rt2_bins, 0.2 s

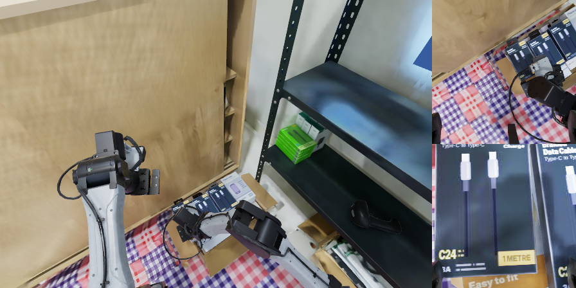R 310 168 284, 45 18 -87, 43 -90 4, 97. L 272 291 688, 44 -1 -90, 0 -100 1, 98. Camera -90 72 1264, 66 -1 -75, -4 -100 -2

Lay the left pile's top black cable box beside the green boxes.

0 128 128 128 128 128 128 0 128 128 128 128 128 128 0
